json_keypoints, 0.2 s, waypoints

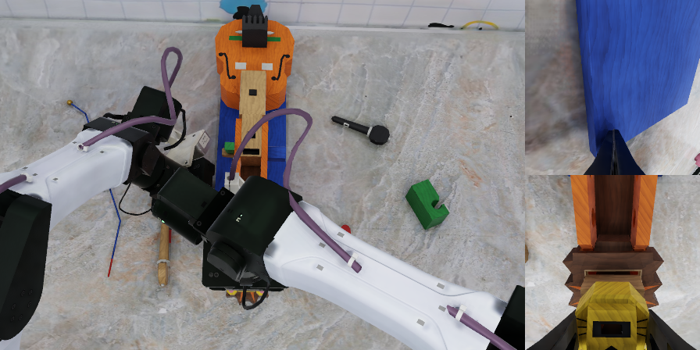R 237 14 129, 19 0 -98, 0 -100 0, 42. L 374 65 23, -1 -60 -80, 0 -80 60, 0. Camera 1 8 841, 47 -2 -88, 1 -100 2
{"right": {"points": [214.9, 13.5, 246.5, 237.5, 44.8, 128.7, 237.5, -17.7, 128.6]}, "left": {"points": [375.3, 137.7, 118.9, 374.2, 57.4, 29.2, 374.2, 73.4, 17.1]}}

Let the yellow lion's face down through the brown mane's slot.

{"right": {"points": [218.1, 13.2, 243.2, 241.3, 22.6, 125.4, 241.3, 2.6, 125.5]}, "left": {"points": [364.1, 147.4, 100.1, 360.1, 71.5, 6.8, 359.7, 88.0, -4.5]}}
